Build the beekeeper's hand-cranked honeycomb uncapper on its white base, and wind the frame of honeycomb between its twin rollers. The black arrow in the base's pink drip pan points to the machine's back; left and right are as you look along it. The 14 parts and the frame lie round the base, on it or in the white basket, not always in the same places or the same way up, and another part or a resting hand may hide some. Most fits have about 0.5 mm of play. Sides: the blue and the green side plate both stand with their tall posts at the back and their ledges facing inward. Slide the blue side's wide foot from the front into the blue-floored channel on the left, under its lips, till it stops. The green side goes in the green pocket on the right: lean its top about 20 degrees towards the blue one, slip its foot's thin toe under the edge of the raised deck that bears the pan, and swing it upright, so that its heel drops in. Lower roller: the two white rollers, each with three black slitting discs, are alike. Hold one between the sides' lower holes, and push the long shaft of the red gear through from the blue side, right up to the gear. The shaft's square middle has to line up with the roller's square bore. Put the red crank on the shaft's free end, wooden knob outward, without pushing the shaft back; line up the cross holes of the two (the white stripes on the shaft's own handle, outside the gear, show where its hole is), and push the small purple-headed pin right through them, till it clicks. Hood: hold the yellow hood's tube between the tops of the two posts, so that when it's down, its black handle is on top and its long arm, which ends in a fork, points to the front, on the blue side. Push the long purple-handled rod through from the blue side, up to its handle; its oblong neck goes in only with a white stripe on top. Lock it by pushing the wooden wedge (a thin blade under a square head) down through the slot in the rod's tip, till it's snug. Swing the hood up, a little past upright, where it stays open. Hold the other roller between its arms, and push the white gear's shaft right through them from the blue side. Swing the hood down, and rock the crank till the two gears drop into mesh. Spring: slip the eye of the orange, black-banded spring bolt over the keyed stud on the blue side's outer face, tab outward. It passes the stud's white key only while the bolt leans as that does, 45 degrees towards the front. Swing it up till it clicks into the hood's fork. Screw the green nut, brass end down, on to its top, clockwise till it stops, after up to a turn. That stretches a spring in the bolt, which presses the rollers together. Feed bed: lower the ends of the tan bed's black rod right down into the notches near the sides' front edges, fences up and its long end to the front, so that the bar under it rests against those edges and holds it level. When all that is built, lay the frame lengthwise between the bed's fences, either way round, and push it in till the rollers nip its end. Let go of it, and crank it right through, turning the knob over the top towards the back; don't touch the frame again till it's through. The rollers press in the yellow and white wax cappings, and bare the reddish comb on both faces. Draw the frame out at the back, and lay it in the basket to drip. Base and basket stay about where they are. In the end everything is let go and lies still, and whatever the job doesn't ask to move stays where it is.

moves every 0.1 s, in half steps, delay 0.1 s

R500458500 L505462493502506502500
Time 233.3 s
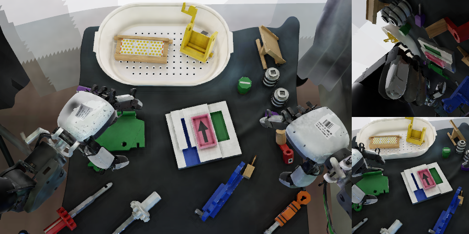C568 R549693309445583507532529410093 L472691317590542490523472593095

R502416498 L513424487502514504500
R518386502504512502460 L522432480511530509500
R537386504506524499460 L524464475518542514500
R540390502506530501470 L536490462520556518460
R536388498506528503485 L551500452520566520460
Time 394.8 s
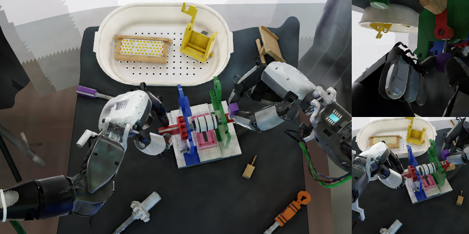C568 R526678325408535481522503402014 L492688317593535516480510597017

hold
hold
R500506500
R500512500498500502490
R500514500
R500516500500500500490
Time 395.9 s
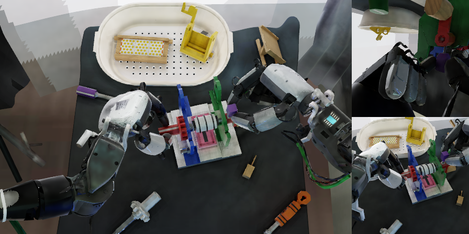C568 R526681325408533481521504402014 L492688317592535516480510597017

R500518498
R500518498
R500518498
R500518498
R500514498
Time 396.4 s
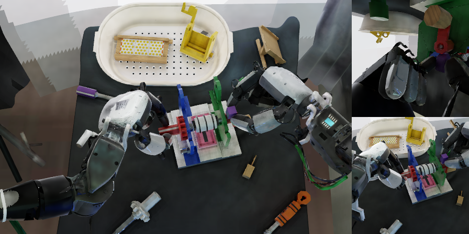C568 R526683325407533481521504402014 L492688317592535516480510597017

R500512498
R500512498
R500512498
R500512498
R500512498
R500500500500500500490
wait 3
R500506500
R500510500
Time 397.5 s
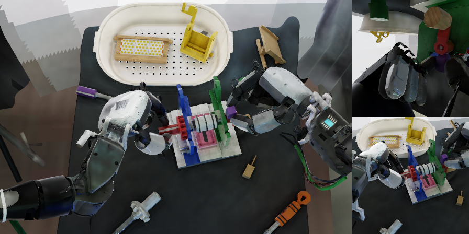C568 R526683326407532481521505402014 L492688317592535516480510597017

R500512500
R500514500
R500500500500500500490
hold
hold
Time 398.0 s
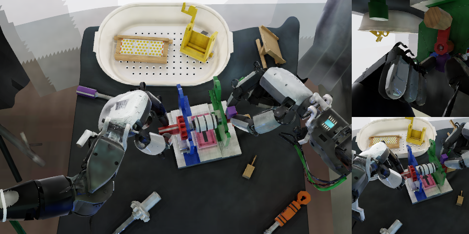C568 R526683326407531481521506402014 L492688317592535516480510597017

hold
R500502500500500500525
R500502500500500500525
R500502500500500500518
R500494502500500502512
R500492502502500502509
R500494502502500502507
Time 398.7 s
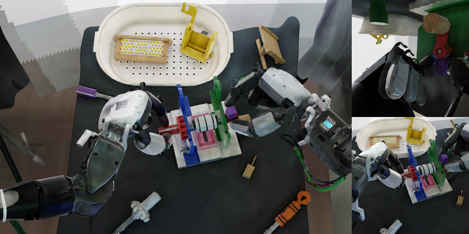C568 R526685325407532481521504402028 L492688317592535516480510597017

R502496502500500502505
R502498502500500500505
R500498502500500500505
R500500500
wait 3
L500500500500500500525
L500500500500500500525
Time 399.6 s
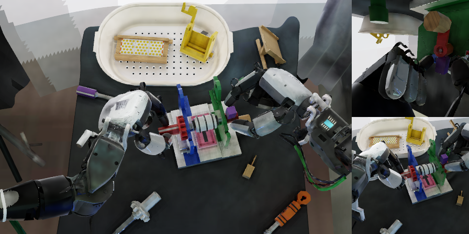C568 R526684325407532481521505402030 L492688317592535516480510597017

L500500500500500500520
L500500500500500500512
L500500500500500500509
L500500500500500500507
L500500500500500500506
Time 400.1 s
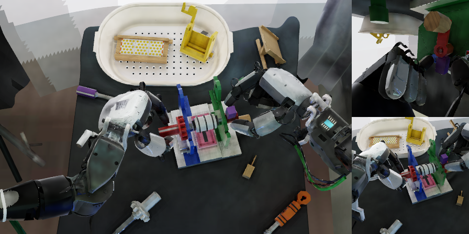C568 R526684326407532481521505402030 L492688317592535516480510597031

L500500500500500500505
L500500500500500500505
L500500500500500500505
L500500500500500500505
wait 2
R513466513507498491500 L475468493
R527432527512494481500 L448436487498502500500
R518424552523490467540 L419422495
R503442570533488452540 L402426504
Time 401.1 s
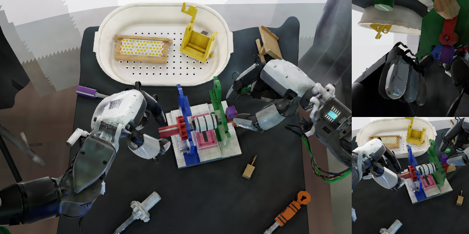C568 R528676330413544479528509404039 L487680314593534512484511598032

R482464578536484442540 L394432505502494500500
R468472582540480439526 L394432503502494500500
R463482586543478435517 L394432503
R463486590547476429511 L394430507502492496500
R460494597550474424507 L432452507501492494500
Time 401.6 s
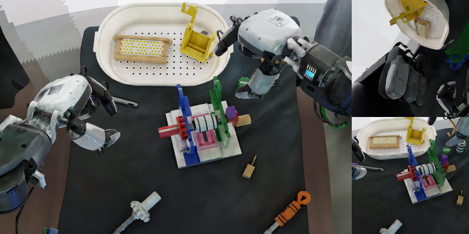C568 R524671345445582486547517414074 L464665314592538511484510598032

R457498605553470416505 L469474507501492492500
R453504610557468411500 L492494503
R447510610557468409500 L504498498
R442520597550470418500
R440530575537472434500
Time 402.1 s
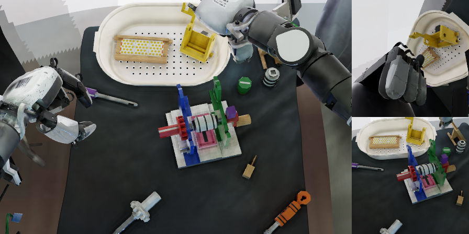C568 R520673368507598520572509432075 L458662316592535516479510597032

R449538554527480453500
R462544542520486462500
R473542533515490470500
R477536529513492474500
R481522514507496487500
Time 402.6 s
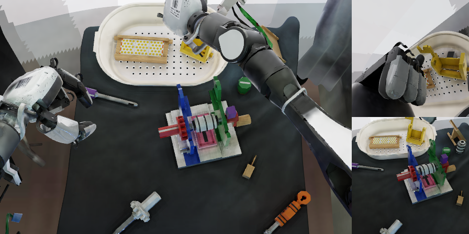C568 R513681380535584541582494443075 L458662316592535516479510597032

R486512501
R492502499
hold
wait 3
R500524500
R502544502
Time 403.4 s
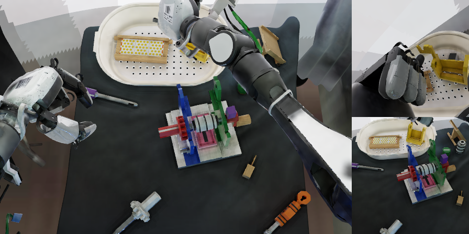C568 R511683380536583543582494443075 L459662315592535516479510597032

R502548498
R499548494
R496536496
R496530496
R496526496
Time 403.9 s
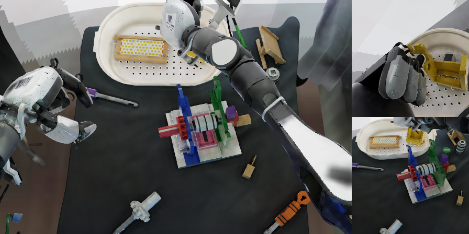C568 R512691381536583542582494443075 L459662315592535516479510597032

R498522496
R498522496
R498520498
R498520498
R498518496
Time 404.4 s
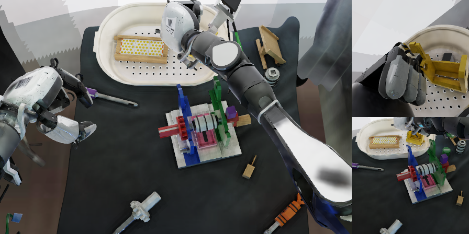C568 R512695381536583542582494443075 L459662315592535516479510597032

R498512496498500500460
R498508496498498500460
R498504498498498500460
R498504498498500500460
R498504498500500500460
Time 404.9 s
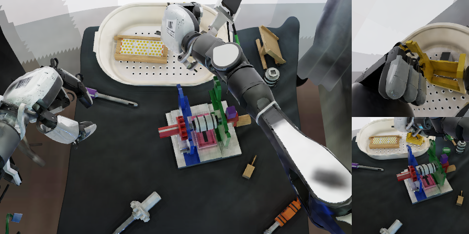C568 R512697381536584542582494443067 L459662315592535516479510597032

R498504498500500500460
R498504498
hold
R498502498
R498502498
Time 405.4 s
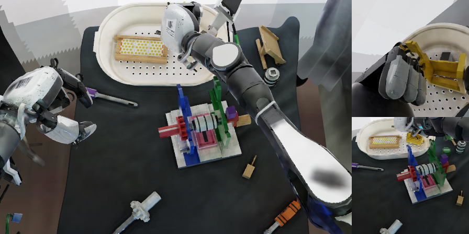C568 R512697381536583542582494443067 L459662315592535516479510597032

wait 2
R500482500
R502462500
R502446504
R505438510506498497490
R507450513508500499490
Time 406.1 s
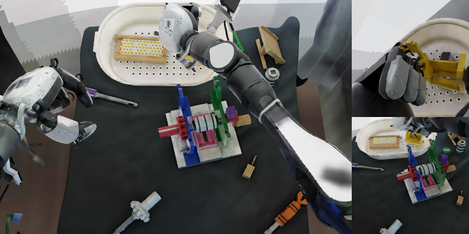C568 R511692379536585539582492443067 L459662315592535516479510597032

R509470511506500499490
R509486507
R507490505
R505490506
R505490506
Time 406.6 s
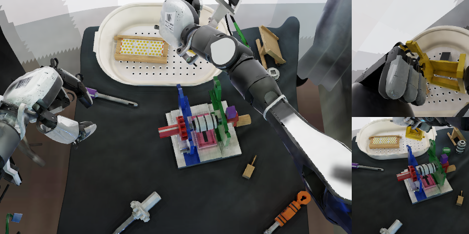C568 R512690380536584540582493443067 L459662315592535516479510597032

R503490506
R502492504
R500494502
hold
hold
hold
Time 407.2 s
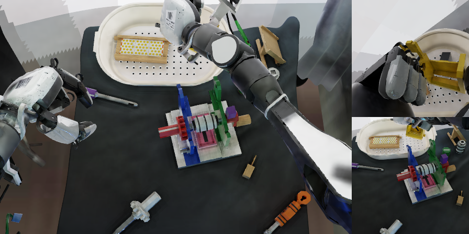C568 R512689380536584541582493443067 L459662315592535516479510597032

hold
R499480492508486497490
R498460482513470495490
R501454470516466496490
R509456467518468498490
R508464459518470498490
R505468453516470498490
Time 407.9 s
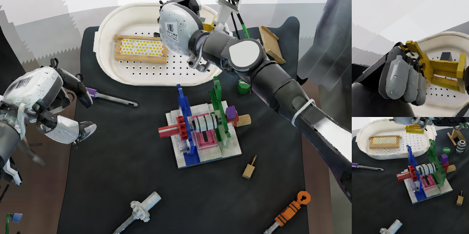C568 R511677375526572564594496466067 L459662315592535516479510597032

R500468448520470498490
R498464444522470500490
R497462436522472502490
R497460434525474503490 L500500500500500500496
R498458426527476505490
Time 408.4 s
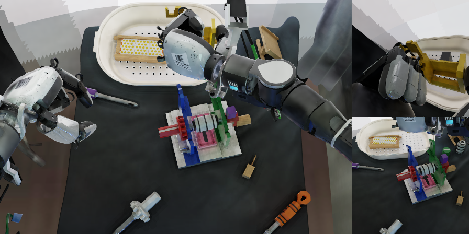C568 R508666362508553584600499491067 L459662315592535516479510597032

R499456420527478505490
R505456411527482507490
R506454407529484507490
R508480425517488506490
R509504451508494503490
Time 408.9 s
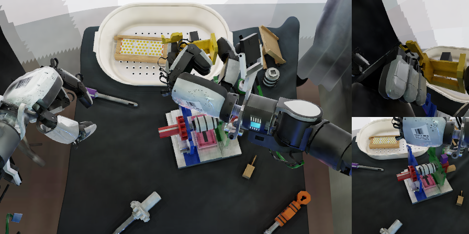C568 R508656345493530595600502506067 L459662315592534516479510597032

R509512469504498502490
R506514477502498502490
R502508480504498502490
R500506482
R500508482502498502490
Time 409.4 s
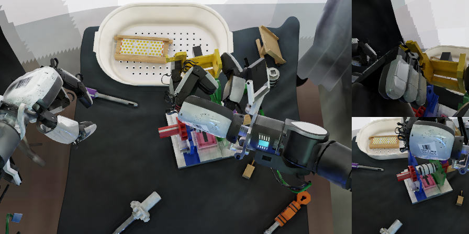C568 R509657338492525597600502508067 L459662315592534516479510597032

R502506482504498502490
R502506484
R499504490
R500502496
R500500498
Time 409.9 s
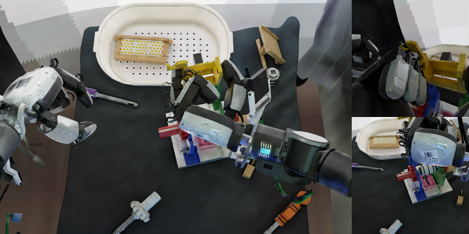C568 R509658336491523597600502508067 L459662315592534516479510597032

hold
L490520521502508500505
L480542540504516502505
L466560542504522516500
L465564546506524515500
L465570550507526513500
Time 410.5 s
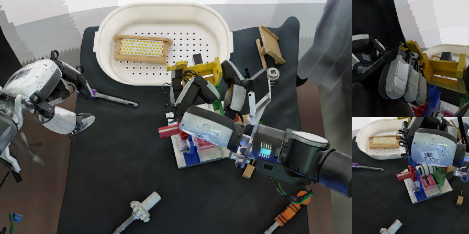C568 R509658335491523597600503509067 L457665321594531511485509599032

L463572550507528513500
L460582557509534513500
L456592561507538513500
L462596554505540513500
L462602554503544514500
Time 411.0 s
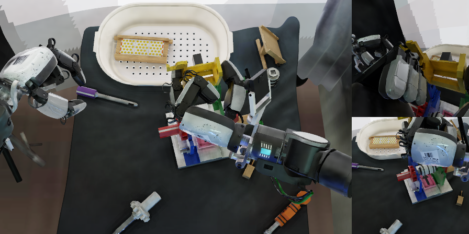C568 R509658335491523597600503509067 L450673333594533504495501600032

L461602550503542514500
L464590544503534514500
L481560526503520512500
L494536521502512504500
L494526521502510500500
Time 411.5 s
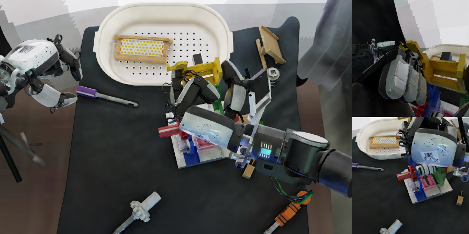C568 R509658335491523597600503509067 L444688342591539485517499599032

L486526522502508504500
L490524517502508504500
L493520513502506502500
L495518511500506502500
L495516509
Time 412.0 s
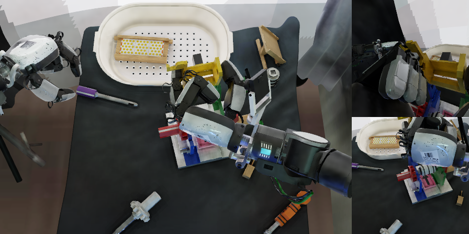C568 R509658335491523597600503509067 L441692347589541481522498598032

L493516509502504502500
L493514509502506500500
L497512506
L498510504
L500506500
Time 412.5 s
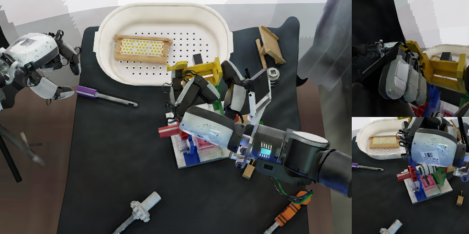C568 R509658335491523597600503509067 L440694349589541479524497597032

L500504498
L500504496
L500502498
hold
hold
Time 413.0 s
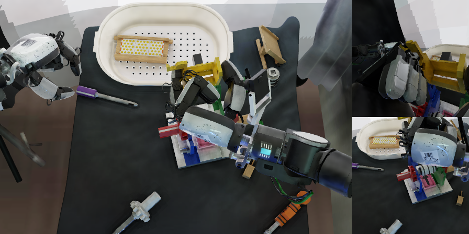C568 R509658335491523597600503509067 L440694349589541479525497597032

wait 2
L504518500
L506530499
L508534497500500498500
L512528497
L510524497
L510520497
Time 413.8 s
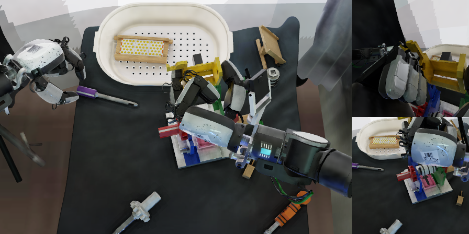C568 R509658335491523597600503509067 L442700348589541479525496597032

L506514497
L508512497500500498500
L508510497
L510512497
L510510497
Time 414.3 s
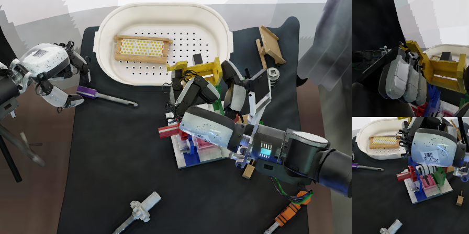C568 R509658335491523597600503509067 L444703348589540479525496597032

L506506497
L502504498
hold
hold
L498506500
L496510500498500500500
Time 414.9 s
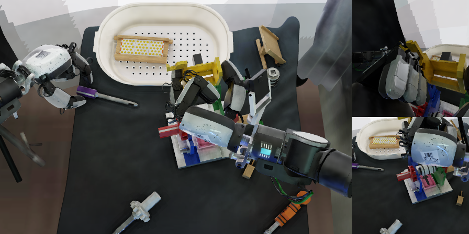C568 R509658335491523597600503509067 L445704348589540479525496597032

L498514500
L498512502
L500508502
L500504500
hold
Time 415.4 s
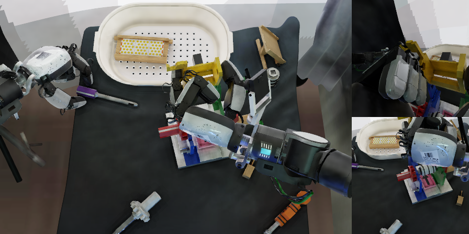C568 R509658335491523597600503509067 L444706348589539478525496597032

hold
hold
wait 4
L500502498500500500466
L500502498500500500466
L500502502502500502480
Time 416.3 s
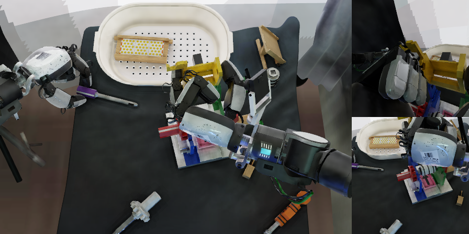C568 R509658335491523597600503509067 L444706348589539478525496597018

L500500502500500500486
L500500502500500500486
L502500500500500500486
hold
hold
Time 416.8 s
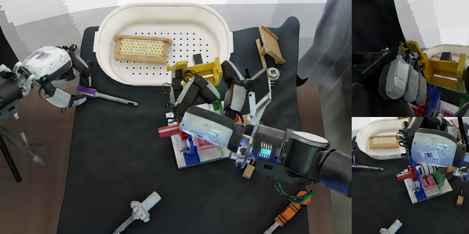C568 R509658335491523597600503509067 L444706348589539478525496597018

hold
hold
L498482500
L498464500500500502490
L498450500
L498440502
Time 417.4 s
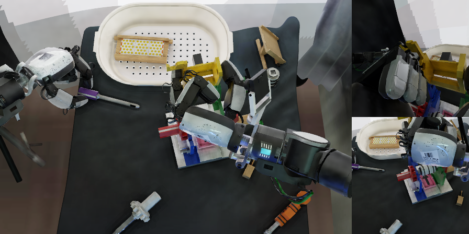C568 R509658335491523597600503509067 L446704346588540476527499596018

L493452507
L491472507
L494486505
L500490502
L500492502
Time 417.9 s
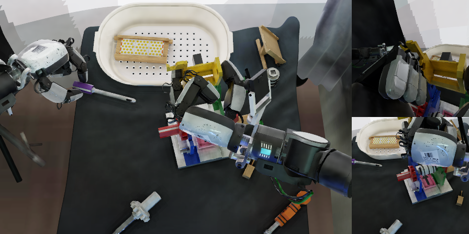C568 R509658335491523597600503509067 L444699347588541478525497597018

L500492502
L500494502
L500496502
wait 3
L496462498498486496490
L490426497495470494490
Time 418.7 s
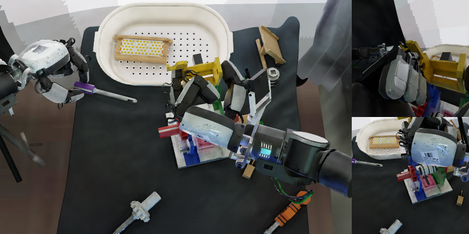C568 R509658335491523597600503509067 L445697347590540480523498597018

L483416496491464495490
L477422494490462497490
L477440492488462497490
L484450486483464496490
L492464479477468494490
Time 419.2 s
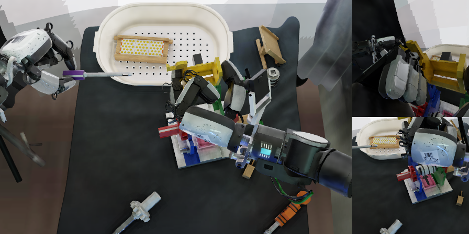C568 R509658335491523597600503509067 L442681346593535505492507599018

L497470472475472493490
L504480465473476493490
L512486461469480491490
L521494453467486489490
L529496451465490490490
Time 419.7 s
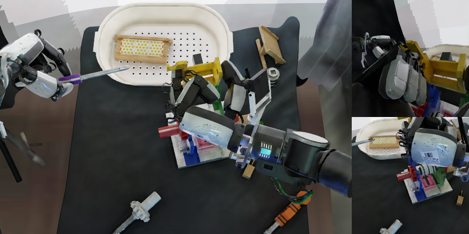C568 R509658335491523597600503509067 L444677338594532514476531592018

L541498447463496488490
L545500449465502490490
L533500466477502492490
L529504475477504494490
L531508475471506495490
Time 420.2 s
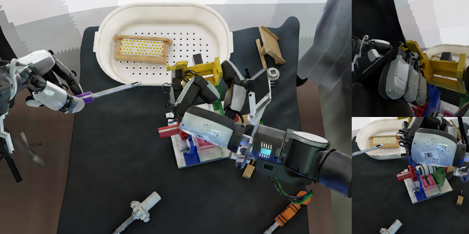C568 R509658335491523597600503509067 L451677328596528508477555581018

L528506481477506496490
L527504491486504498490
L528504497490504499490
L528504497492504499490
L524502497494504499490
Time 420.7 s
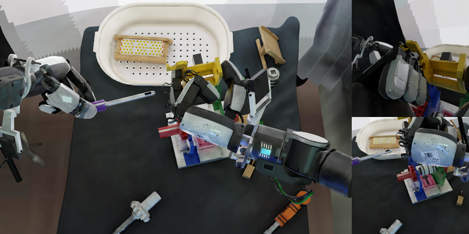C568 R509658335491523597600503509067 L457677326597526502481565574018

L518502498
L516502498494502501490
L518504498494502501490
L518504498
L514502499496502500490
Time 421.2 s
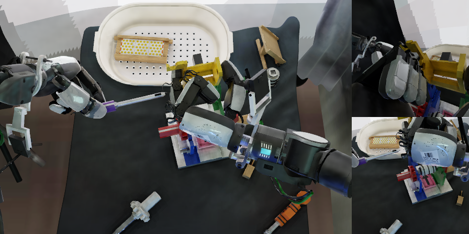C568 R509658335491523597600503509067 L462678326597524500483569571018

L506502497
hold
hold
hold
R498502500504498496490
R494502499503498490490
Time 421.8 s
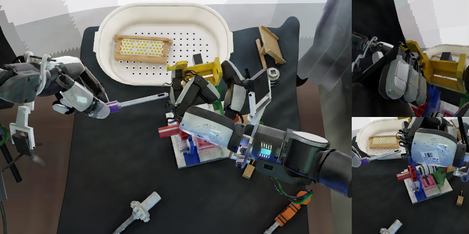C568 R509658335490522597600502509066 L462678325597525499483569570018

R494504499503500488490
R494500501505500487490
R494500499503500494490
R496498498
hold
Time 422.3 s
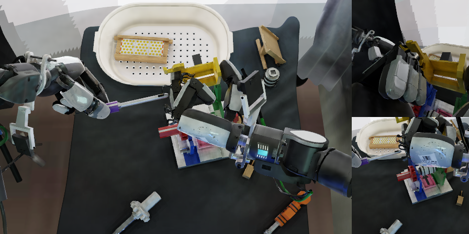C568 R509659336492521598599494509066 L463678325597525499483569570018

hold
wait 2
R498504500
R498510500502498498490
R500514502
R502514502500500500490
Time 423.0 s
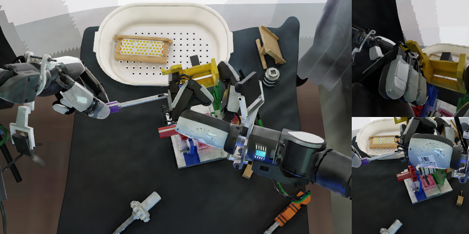C568 R508659335492521597599494510066 L463678325597525499483569570018

R500510500
R493508495
R498506498497500506490
R506508503495500511490
R508506503497500512490
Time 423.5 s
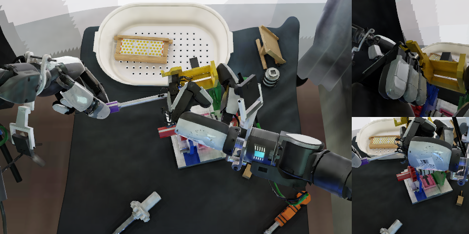C568 R508661335491521597600498509066 L463678325597525499483569570018

R506506501497500512490
R504512502497500506490
R502514502
R502514500
R500516500
